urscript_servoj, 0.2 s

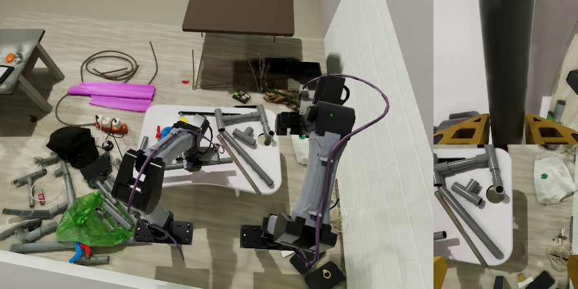R joints -13 76 98 -84 -6 -11, 270 -232 322, 49 1 -87, 1 -100 -1, 93. L joints -20 90 56 -55 0 60, 248 100 63, 2 0 -100, -99 -17 -2, 23. Camera -141 -15 946, 48 3 -88, 6 -100 -1
servoj([-0.2216, 1.3282, 1.7167, -1.4627, -0.1123, -0.1985]) # right
rq_move(0) # right
servoj([-0.3553, 1.5780, 0.9843, -0.9547, -0.0047, 1.0477]) # left
rq_move(192) # left

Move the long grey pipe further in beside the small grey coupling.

servoj([-0.3539, 1.5493, 0.9815, -1.0079, -0.0046, 1.0492]) # left
rq_move(255) # left
